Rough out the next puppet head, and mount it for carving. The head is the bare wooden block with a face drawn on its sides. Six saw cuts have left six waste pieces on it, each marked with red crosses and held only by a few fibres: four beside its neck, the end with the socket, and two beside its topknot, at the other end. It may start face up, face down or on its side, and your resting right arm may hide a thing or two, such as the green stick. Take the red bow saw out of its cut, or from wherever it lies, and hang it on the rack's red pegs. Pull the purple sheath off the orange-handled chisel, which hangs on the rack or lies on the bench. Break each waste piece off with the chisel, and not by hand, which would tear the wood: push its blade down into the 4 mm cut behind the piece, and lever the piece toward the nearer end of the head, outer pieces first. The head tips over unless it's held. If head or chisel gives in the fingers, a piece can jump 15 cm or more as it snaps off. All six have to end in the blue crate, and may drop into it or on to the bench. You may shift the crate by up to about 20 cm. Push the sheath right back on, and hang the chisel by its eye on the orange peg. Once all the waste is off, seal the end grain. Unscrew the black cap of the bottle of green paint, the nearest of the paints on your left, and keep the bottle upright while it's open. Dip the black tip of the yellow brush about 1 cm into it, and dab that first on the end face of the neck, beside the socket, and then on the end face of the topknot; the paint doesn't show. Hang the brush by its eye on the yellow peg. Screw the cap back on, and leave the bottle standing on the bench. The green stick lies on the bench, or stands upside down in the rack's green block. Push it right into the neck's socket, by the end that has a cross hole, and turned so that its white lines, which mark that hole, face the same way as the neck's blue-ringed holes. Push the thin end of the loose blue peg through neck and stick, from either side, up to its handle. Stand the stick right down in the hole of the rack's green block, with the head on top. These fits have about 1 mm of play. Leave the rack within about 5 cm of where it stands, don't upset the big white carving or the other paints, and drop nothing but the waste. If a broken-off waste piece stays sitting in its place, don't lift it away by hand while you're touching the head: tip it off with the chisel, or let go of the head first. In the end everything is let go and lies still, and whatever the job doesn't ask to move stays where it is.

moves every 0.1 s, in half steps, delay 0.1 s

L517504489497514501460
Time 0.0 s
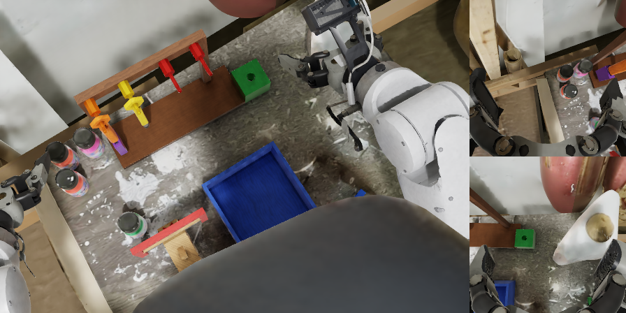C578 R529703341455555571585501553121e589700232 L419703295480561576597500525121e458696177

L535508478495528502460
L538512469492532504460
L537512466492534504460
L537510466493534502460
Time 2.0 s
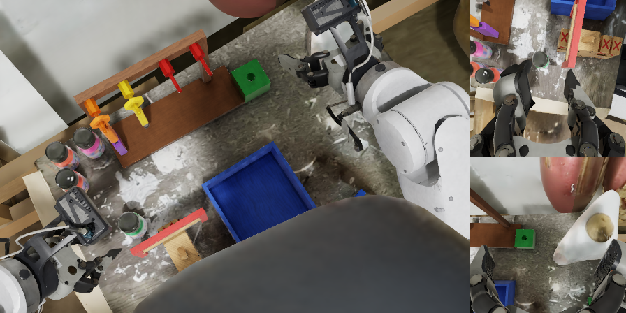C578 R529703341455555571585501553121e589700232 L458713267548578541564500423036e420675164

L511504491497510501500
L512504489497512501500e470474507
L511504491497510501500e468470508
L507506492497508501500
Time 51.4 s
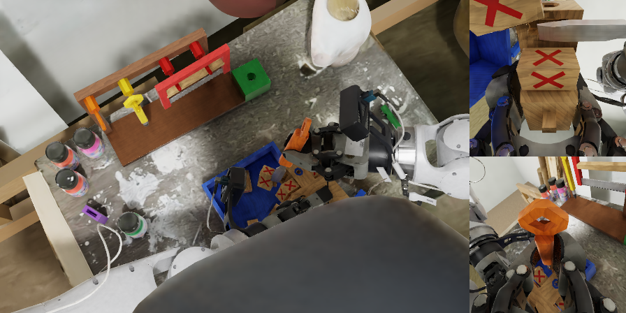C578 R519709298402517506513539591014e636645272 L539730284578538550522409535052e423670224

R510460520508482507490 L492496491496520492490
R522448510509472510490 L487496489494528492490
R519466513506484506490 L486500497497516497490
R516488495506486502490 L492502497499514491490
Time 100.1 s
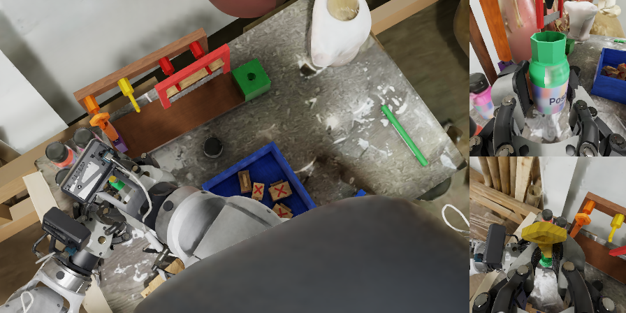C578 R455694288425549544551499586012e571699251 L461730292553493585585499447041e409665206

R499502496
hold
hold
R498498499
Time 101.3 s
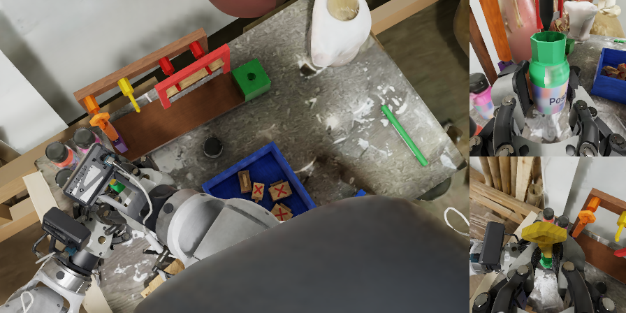C578 R455697287425549544550499586012e572699250 L461730292553493585585499447041e409665206

R501526498
R501516498
R501508498
hold
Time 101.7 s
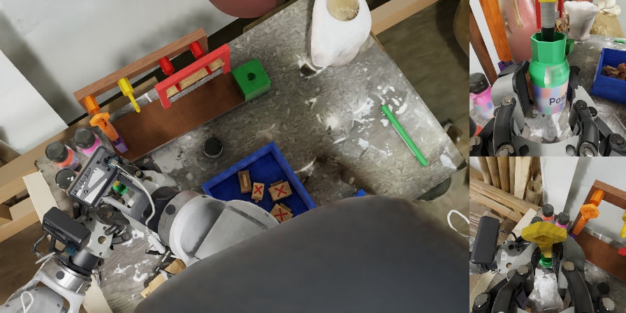C578 R455701288425549544550500586012e574699249 L461730292553493585585499447041e409665206

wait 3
R499484497
R498468499
R497454501
R499452504
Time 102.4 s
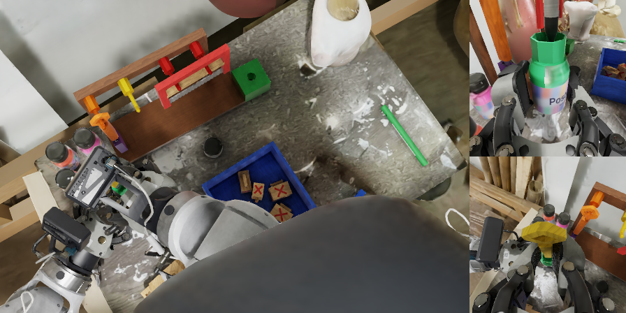C578 R455698287425550543550500587012e573699250 L461730292553493585585499447041e409665206

R499468504
R498482506
R501494504
R501496504
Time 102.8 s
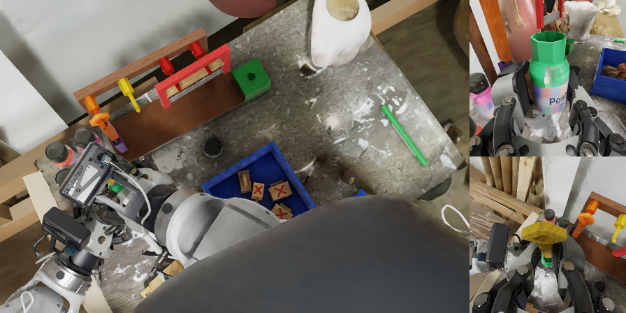C578 R455694287425549544550500587012e572699251 L461730292553493585585499447041e409665206

R499496502
R499496502
R499496502
R501496503
R501496503
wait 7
R525504506492498506490
R552508509483496511490
R571516516479496512490
R575518515478496514490 L499500502
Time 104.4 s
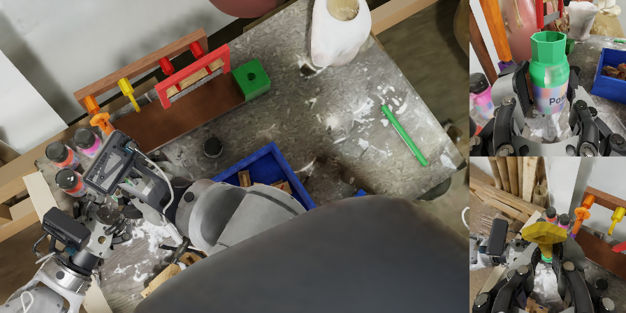C578 R461693288421548538547510588012e578699249 L461730292553493585585499447041e409665206

R560516516484498509490 L499502502
R552528507484498509490
R549534500481496513490
R551556494480496510490
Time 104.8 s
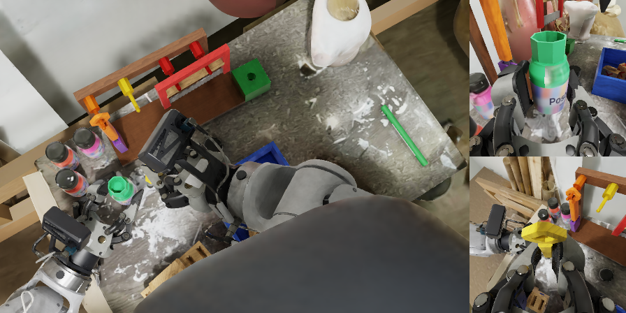C578 R472696289415544529542526587012e592699244 L461730293553493585585499447041e409665206

R548564489480496510490
R545566486480496508490
R542566487483498507490
R543568485482496509490
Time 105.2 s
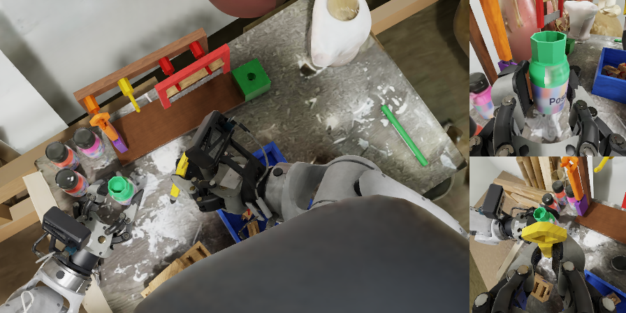C578 R480706287410539520536540584012e604696237 L461730293553493585585499447041e409665206

R542568483482496509490
R541568486483498507490
R537560485485498506490
R534552488488498504490
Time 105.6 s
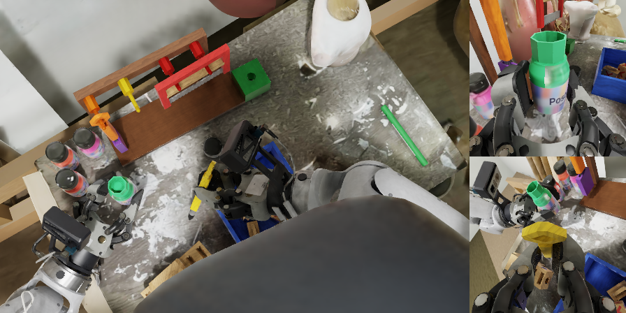C578 R487717284407534513530552580012e611693232 L461730293553493585585499447041e409665206

R527542490488498504490e521488501
R516528495493498502490
R513522492495498502490
R510518491494498504490
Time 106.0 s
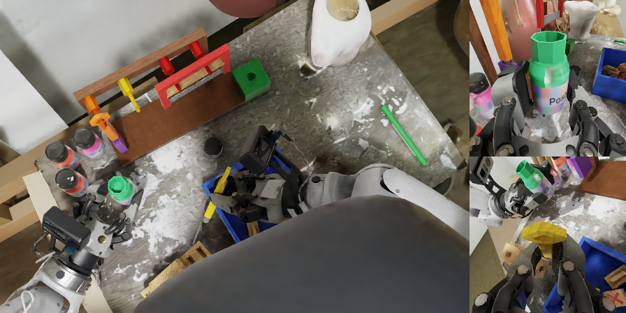C578 R492724283406532510528558577012e614691232 L461730293553493585585499447041e409665206

R513522492493500502490
R510518495495500502490
R508516494
R510516497496500501490
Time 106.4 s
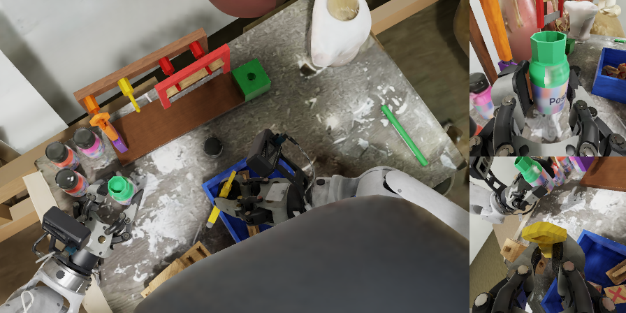C578 R494727282405531508526560575012e615690231 L461730293553493585585499447041e409665206

R510514495495498502490
R508514494
R505510498
R503504497
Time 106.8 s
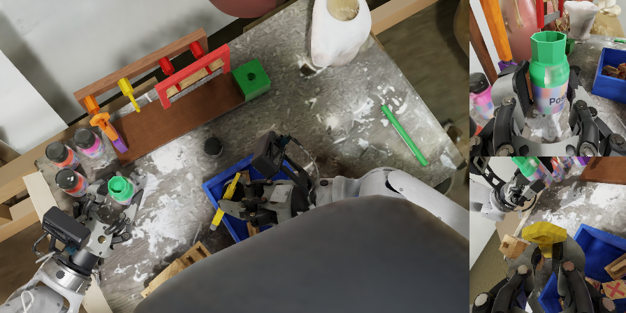C578 R495729281405530506524562574012e615690231 L461730293553493585585499447041e409665206

R503502499
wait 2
R494502492
R490502486
R487500483
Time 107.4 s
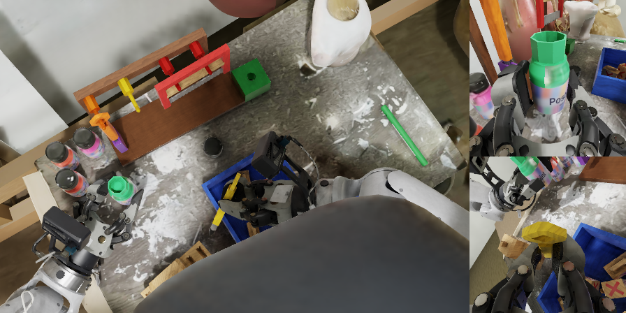C578 R495730281405530507525562574012e615690231 L461730293553493585585499447041e409665206

R486498485
R489498488
R493500489
R492500491
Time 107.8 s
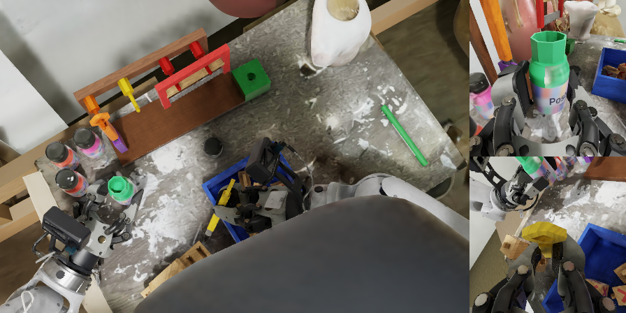C578 R493730279405530506525562574012e614690230 L461730293553493585585499447041e409665206

R491500490
R491498490
R494498492
R498498495
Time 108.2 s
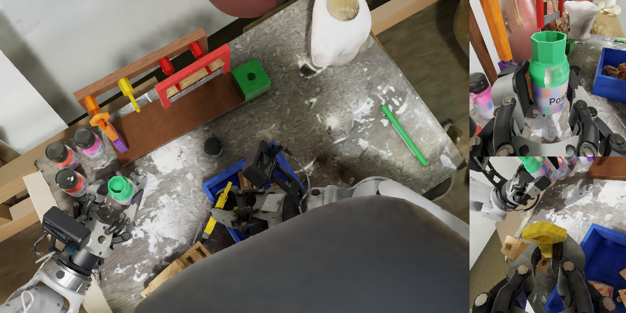C578 R492730278405530507525562574012e614691230 L461730293553493585585499447041e409665206

R498500495
R498500495
R498500495
R498500495
R498500495
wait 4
R516500514
R531500527
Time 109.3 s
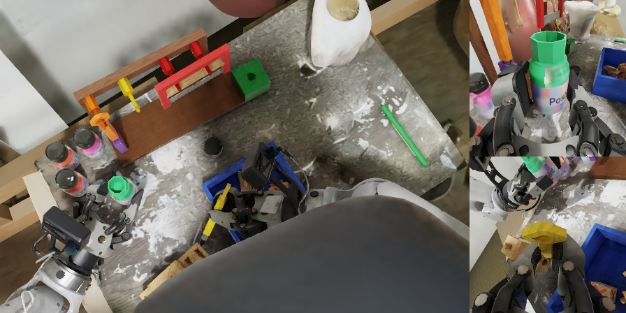C578 R492729277405529506524563574012e614690229 L461730293553493585585499447041e409665206

R537476527516500497490
R531448515530498493490
R522428503536494493490
R521428501536494493490
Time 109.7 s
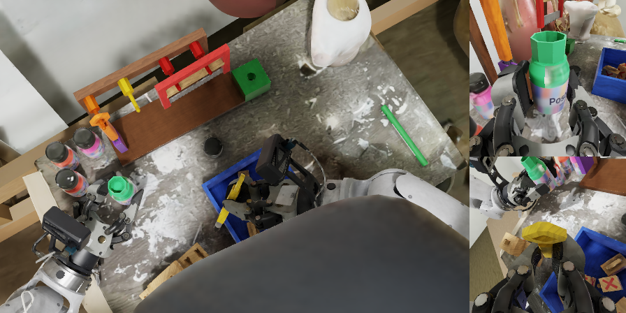C578 R497723281405531509525552582012e620687231 L461730293553493585585499447041e409665206

R511430498535492489490
R501434492532488486490
R484438486529484482490
R471442486528484480490
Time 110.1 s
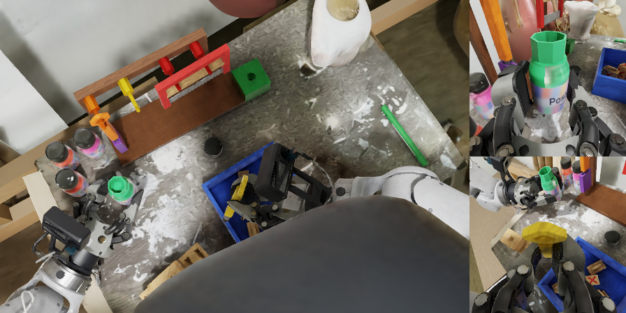C578 R499710280408537510522529593012e624684234 L461730293553493585585499447041e409665206

R453446478522482478490
R443450474517480476490
R458462486510488489490
R453466488510488489490
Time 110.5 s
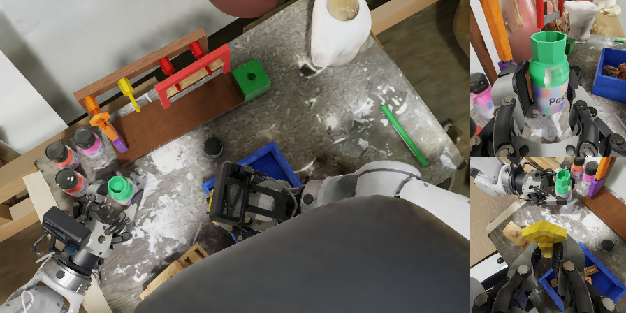C578 R491702275415552505514513598012e615689244 L461730293553493585585499447041e409665206

R448480478508484475490e404528577
R452470486506488487490
R449470487509486486490
R444478479508484475490
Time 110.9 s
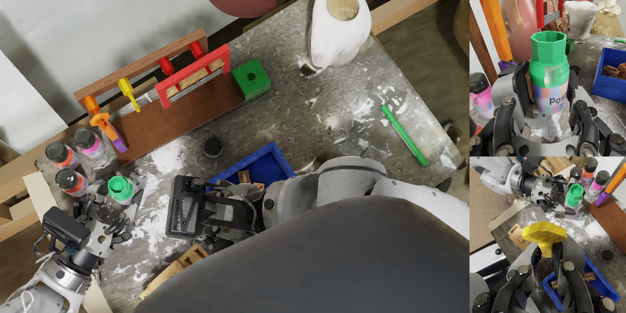C578 R483699271422563500507508599012e600693256 L461730293553493585585499447041e409665206

R449472483507488485490e420484580
R449470483509486486490e422466587
R449478483510482476490
R454476486508488484490
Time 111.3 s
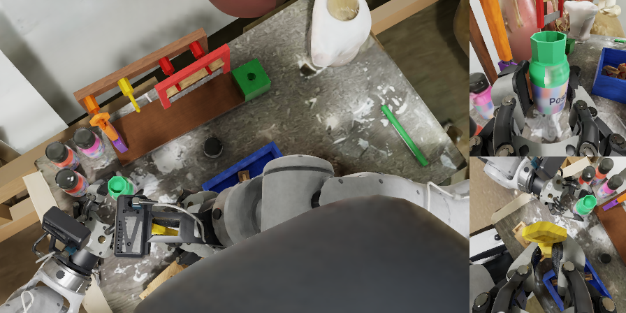C578 R474696266433574496497503600012e582690271 L461730293553493585585499447041e409665206

R451476483510488484490e427416598
R446484478510484476490e412382609
R458484494512486483490
R458498488511488485490
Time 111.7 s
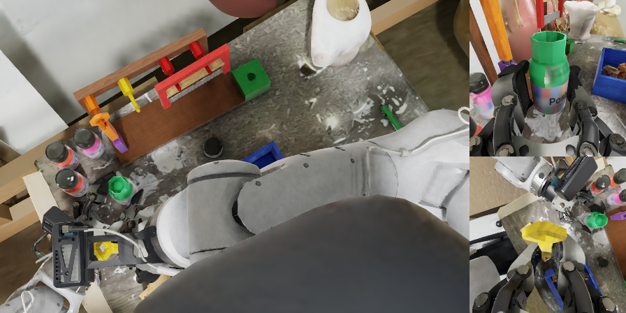C578 R464693261445583492488501599012e565675287 L461730293553493585585499447041e409665206

R454516467507488479490e418438517
R453514463506488481490e420436511
R466528469508492490490
R476546466504496493490
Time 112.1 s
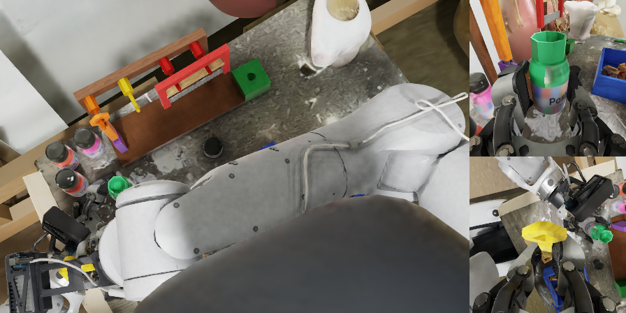C578 R456696255455589492480498598012e551665291 L461730293553493585585499447041e409665206

R481558462503496492490e472486495
R486562461e479484499
R491564471
R496564469
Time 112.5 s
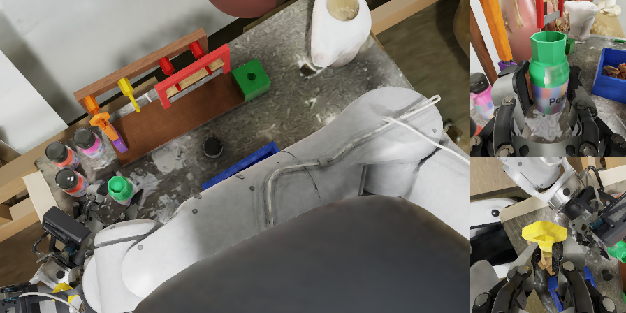C578 R452707247458591493478497597012e545663289 L461730293553493585585499447041e409665206

R495566465e489506490
R495566465e489504490
R495564471
R498540482
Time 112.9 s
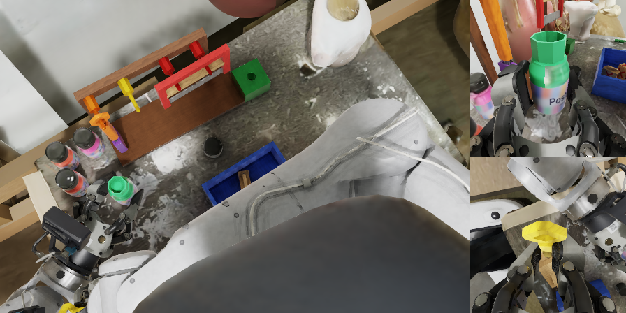C578 R451720240458591493478497597012e543665286 L461730293553493585585499447041e409665206

R500536481
R495536484
R498540480
R497532484
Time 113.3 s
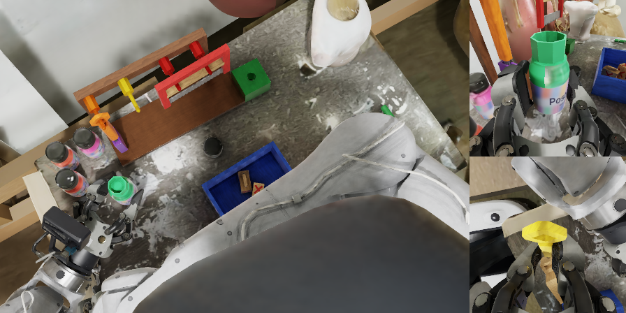C578 R450728236459591493477497597012e542668283 L461730293553493585585499447041e409665206

R499518491
R505506504
R511500512
R514500515e513490517
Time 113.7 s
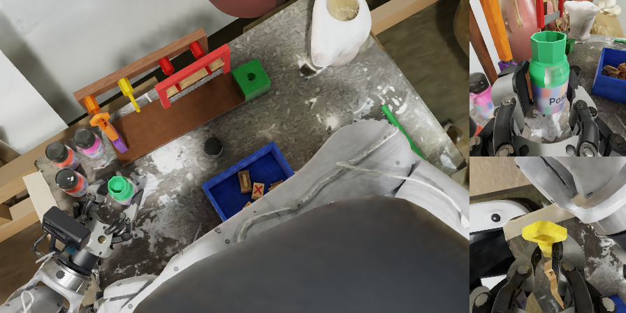C578 R451731235459591493477497597012e542670282 L461730293553493585585499447041e409665206

R511498517e511490517
R509500518
R506500513
R505498510
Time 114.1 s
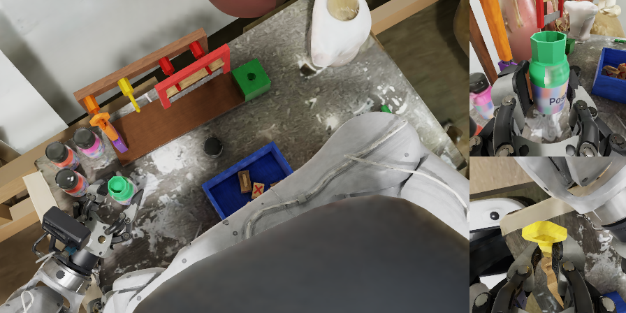C578 R453731237459591493478497597012e544669284 L461730293553493585585499447041e409665206

R505498510
R507498511
R503498510
R500498506
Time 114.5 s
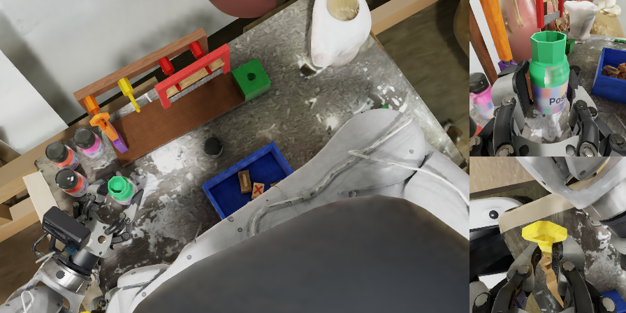C578 R454731238459591493477497597012e545669285 L461730293553493585585499447041e409665206

R500498506
R500498506
R498498506
R498498506
R498498506
R498498506
R498498506
R498498506
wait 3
